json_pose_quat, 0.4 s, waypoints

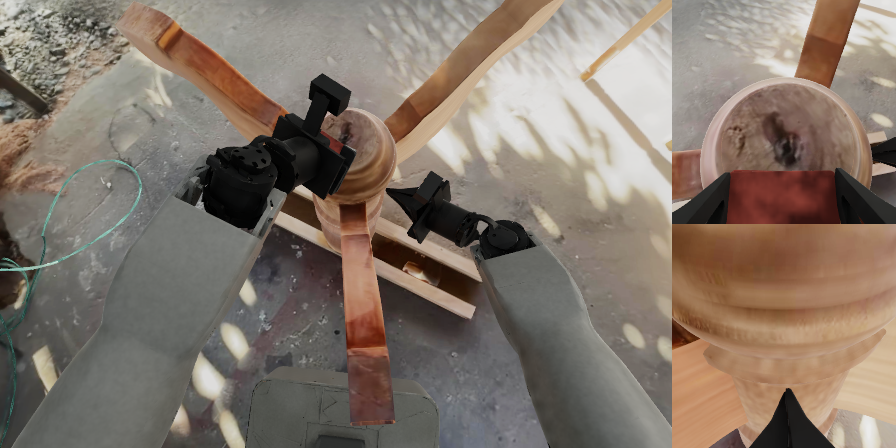R 602 -72 637, 49 80 -35, 85 -53 0, 0. L 627 31 775, 59 -38 -72, -54 -84 0, 62. Camera 392 -12 1260, 23 6 -97, 7 -100 -5
{"right": {"position": [0.602, -0.072, 0.637], "rotation": [0.277, -0.718, -0.401, -0.498], "gripper": 0.000}, "left": {"position": [0.627, 0.031, 0.775], "rotation": [0.106, 0.888, -0.263, 0.361], "gripper": 0.062}}

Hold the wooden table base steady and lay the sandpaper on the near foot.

{"right": {"position": [0.603, -0.065, 0.640], "rotation": [0.279, -0.717, -0.399, -0.499]}, "left": {"position": [0.628, 0.029, 0.832], "rotation": [0.106, 0.886, -0.263, 0.366], "gripper": 0.053}}
